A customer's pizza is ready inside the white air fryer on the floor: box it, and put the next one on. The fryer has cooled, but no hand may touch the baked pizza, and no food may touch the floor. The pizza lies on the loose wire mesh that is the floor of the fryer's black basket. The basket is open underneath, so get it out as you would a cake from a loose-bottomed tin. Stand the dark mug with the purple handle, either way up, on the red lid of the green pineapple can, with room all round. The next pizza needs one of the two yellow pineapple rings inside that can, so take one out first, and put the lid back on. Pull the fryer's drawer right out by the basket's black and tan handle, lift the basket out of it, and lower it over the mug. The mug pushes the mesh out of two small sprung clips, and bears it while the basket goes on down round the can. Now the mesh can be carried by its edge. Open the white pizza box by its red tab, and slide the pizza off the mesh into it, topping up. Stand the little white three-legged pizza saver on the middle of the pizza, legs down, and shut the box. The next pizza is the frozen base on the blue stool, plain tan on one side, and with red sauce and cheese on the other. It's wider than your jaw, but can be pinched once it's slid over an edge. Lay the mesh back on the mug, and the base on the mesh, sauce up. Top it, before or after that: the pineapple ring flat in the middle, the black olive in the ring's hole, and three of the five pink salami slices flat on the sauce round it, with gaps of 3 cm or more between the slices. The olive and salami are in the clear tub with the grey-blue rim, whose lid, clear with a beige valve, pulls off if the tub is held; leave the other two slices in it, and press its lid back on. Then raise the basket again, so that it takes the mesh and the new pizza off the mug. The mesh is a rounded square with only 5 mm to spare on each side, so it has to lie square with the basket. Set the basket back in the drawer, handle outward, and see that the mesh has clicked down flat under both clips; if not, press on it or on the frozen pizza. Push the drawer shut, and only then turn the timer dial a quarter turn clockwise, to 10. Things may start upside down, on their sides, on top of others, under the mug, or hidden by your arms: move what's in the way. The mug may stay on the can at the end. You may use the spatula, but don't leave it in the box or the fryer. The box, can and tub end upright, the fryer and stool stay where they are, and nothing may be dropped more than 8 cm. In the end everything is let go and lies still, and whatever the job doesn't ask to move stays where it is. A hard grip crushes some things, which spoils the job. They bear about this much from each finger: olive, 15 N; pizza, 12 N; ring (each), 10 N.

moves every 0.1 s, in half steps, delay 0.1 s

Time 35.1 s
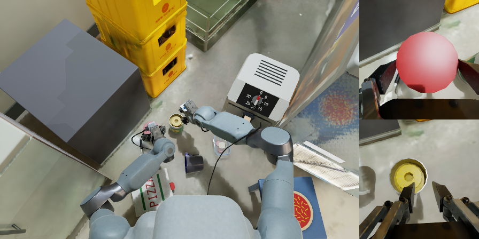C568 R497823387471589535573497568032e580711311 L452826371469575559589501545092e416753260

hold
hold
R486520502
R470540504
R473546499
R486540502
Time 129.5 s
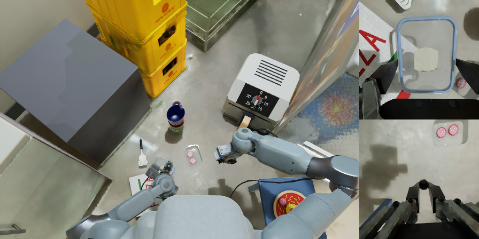C568 R549811322491600499471499596016e627698281 L472842318492590542556469577091e407752234

R547450476501498502500 L546492552508512506490
R525466485 L530498531505508505490
R529470484 L528498532505508505490e529514515
R539462475 L539496541505512505490
R550456471 L548492553507512504490
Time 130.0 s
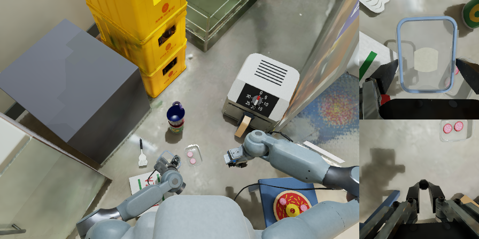C568 R559802316490599498470499596016e634690271 L481840328493587548564467570091e414755240

R527472484 L524496533505506505490
R528476482 L526500526504508505490
R542470472 L534500532504512507490
R551466467500502500500 L543496542504514505490
R548468466501504502500 L537500529498514507490
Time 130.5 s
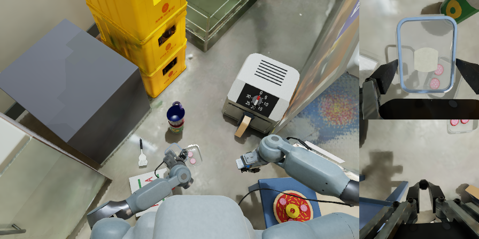C568 R570794309490599498471499596016e640684256 L490839338494585553571467562091e421758248

R550472463 L535502519496514507490
R550474463502502499500 L535504515495516505490
R548478464502504499500 L529508508491516507490
R549482461502504499500 L526508505490516507490
R551484459502504499500 L530506504489516505490
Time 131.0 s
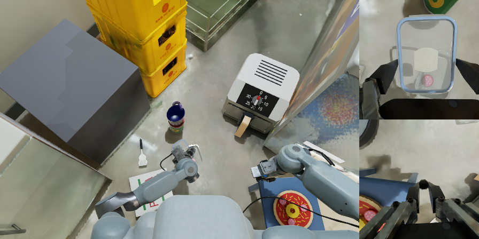C568 R584788299490599499474498597016e643677236 L499840342496587549581475553091e427758256

R550490455500506500500 L527508501487514506490
R552496454499506498500 L526508497488514508490
R553498452499506498500 L526508495488516508490
R529498471 L516506498491510505490
R531500470500504500500 L512506499491510505490
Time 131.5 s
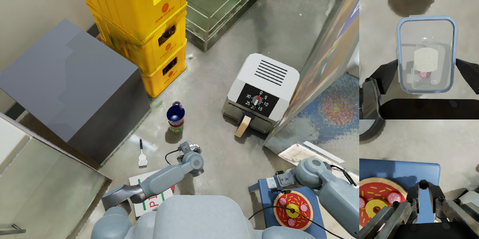C568 R597786288491600500479498598016e642670218 L506842341497592539589485544091e433757264

R543502461502506499500 L519510493487514506490e514488535
R554506449501510498500e481456447 L526508495487514506490e519486545
R533504468e489468474 L515504500493510504490
R534502465499504498500 L514506498491510505490
R545502462499506498500 L518510491485514506490
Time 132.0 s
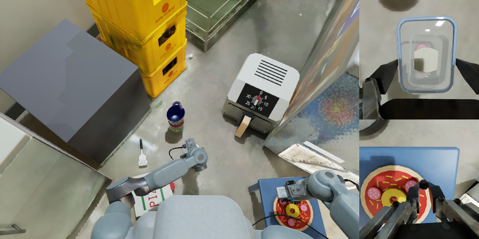C568 R606787279491600501485498599016e639663207 L510844339497595530593492535091e437755271

R553506452499508498500 L526508495487514506490
R537504469 L514508498493510504490e515482537
R531502470499504498500 L504504499497504503490e499482532
R528502475499504498500 L495500505
R528504475499506498500
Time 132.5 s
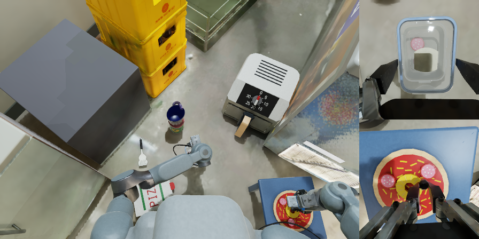C568 R616787270492600501489498599016e634658199 L514845338496597523596498528091e440752278

R522502483
R518502484e495484497 Le493488519
R515502487e496484499 Le492484523
R514500490500502500500 L495500505
R514500492
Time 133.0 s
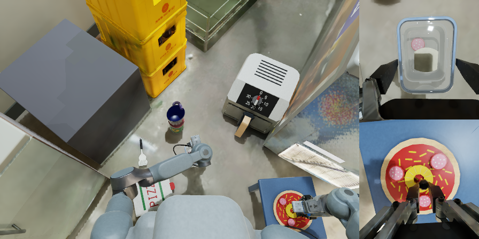C568 R620788265493600501492498600016e633655197 L514845338495597523596498528091e439750281

R514502490499502498500
R514502490 Le492484523
R509500495 Le491480527
R506500498 L497498505
hold
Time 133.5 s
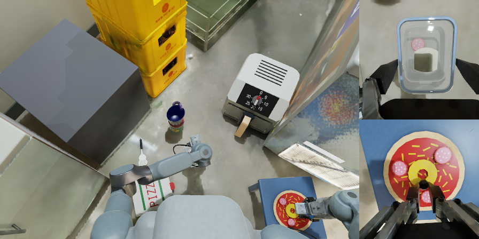C568 R623788263494600501493498600016e632654196 L514845338495597523596498528091e439748283

hold
hold
hold
hold
hold
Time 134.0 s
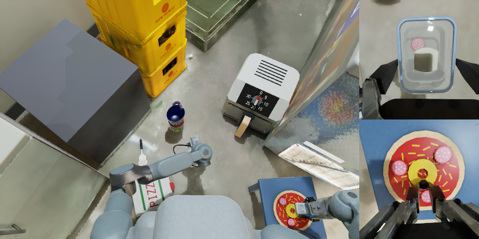C568 R623788263494600501493498600016e632654196 L514845338495597523596498528091e438748284

hold
hold
R494506500 L499504498
R487512499 L497510497500498500490
R481516499 L497518497
R481516497 L499524498
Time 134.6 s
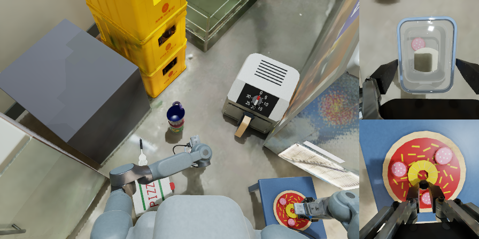C568 R622790263494600502493498600016e632655197 L514847338495597523596498529091e439748284

R487514497 L501524498e507494510
R494514500 L503522497e506492513
R498516501 L501516502
R500516500 L502512499
R500508500 L501512498
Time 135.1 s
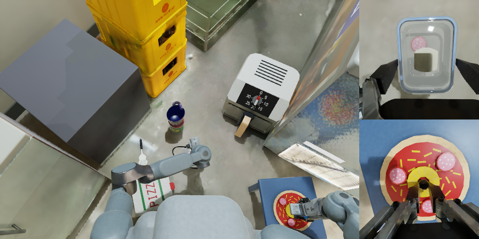C568 R620793263494600502493498600016e634656199 L513852338495597523596498529091e440747285

L501514498
R500500500500502500514 L501512496
R500500500500502500511 L500508494
R501500502500500500508 L501502496
L501502496
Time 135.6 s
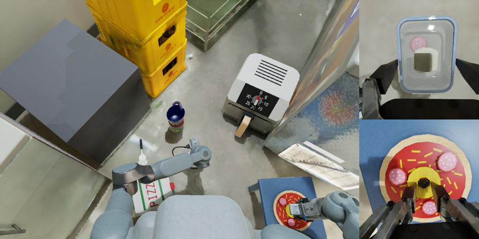C568 R620794263494600501493498600026e634656199 L513853338495597523596498529091e440748285

L501502496
L503502495
L501502496
L501502496
R500484500 L501494496
R500468500 L501484498
R499458502 L502476501e490488515
R497458503 L502472508e489484520
R497468503e488480487 L501478512
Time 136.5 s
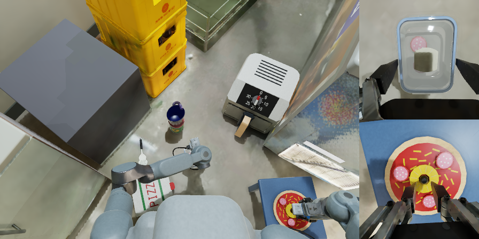C568 R620788263494600501493499600027e632654196 L514851336495597522596499529091e439747285

R497480503e492482494 L500490508
R498486499 L500494506
R499486498 L500494506
R499484498 L500494506
R499488498 L500494506e498488515
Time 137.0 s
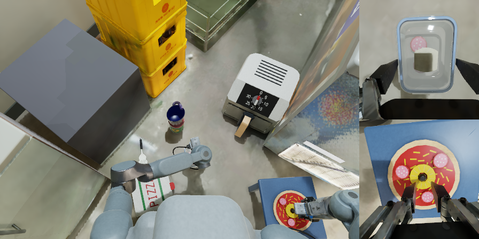C568 R620783263494600501493498600027e630651194 L514850337495597522596498529091e439746287

R498494501 L500496506e498488515
L500496508
hold
hold
hold
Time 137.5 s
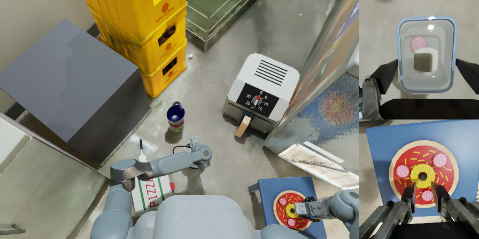C568 R620782263494600501493498600027e629651193 L514849338495597523596498529091e438745288

hold
hold
hold
hold
R487502520502516508540 L507500475500508500490
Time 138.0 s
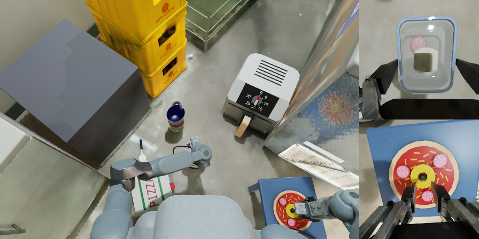C568 R620782263494600501493498600027e630651193 L514849338495597523596498529091e438745288

R474504539506530513540 L517500450500518500490
R474506549506534513540 L525502433500524500490
R472506547504534513523 L527500432498524501490
R472506549504534513511 L525500435498522501490
R472506549504534515500 L524498437500522500490
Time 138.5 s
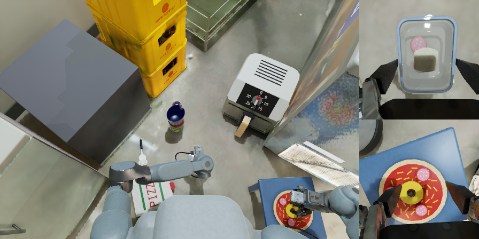C568 R613782273483598508521496598078e632656195 L518849326498597524599498513091e437746287

R472506549506534515500 L523500433500524500490
R474506549506534513500e511508518 L523500433500524500490
R472506547504534513500e512508520 L525500433498522499490
R473508545504534513500 L523500435498522501490
R473508545504534513500 L522500438500524500490
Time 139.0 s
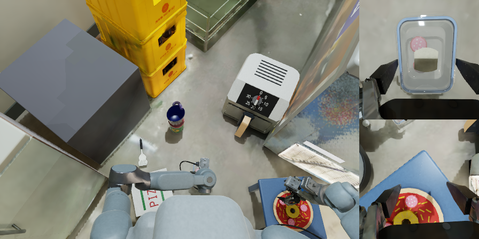C568 R605783286474594520552496585079e635660199 L524849310503597523600498494091e436747284

R471508546504534513500 L527498432500524500490
R472508549504534513500 L529498432499524498490
R472508549504532513500 L529498432498524499490e507516479
R471508552504532513500 L525498435498522501490e508518477
R471508552503534512500 L527498432498520501490
